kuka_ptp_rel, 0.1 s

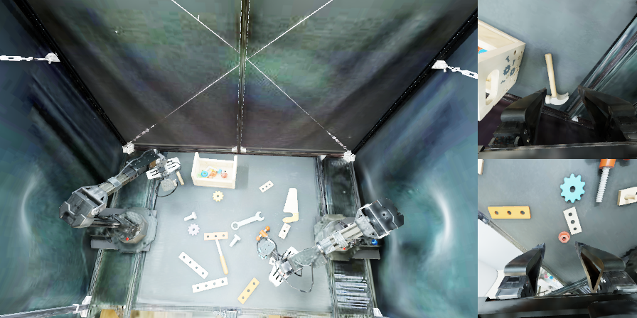R joints 28 -7 31 -1 58 69, -152 -186 107, -4 10 -99, 77 -63 -9, 51. L joints 59 -12 38 0 58 122, 253 323 99, 8 -5 -100, -44 90 -8, 52. Camera -213 -5 1246, 44 0 -90, 3 -100 2

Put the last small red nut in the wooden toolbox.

R: PTP_REL {A1 1.13, A2 0.32, A3 0.68, A4 0.22, A5 -1.03, A6 2.79}
R: GRIP(51.5)
L: GRIP(52.2)
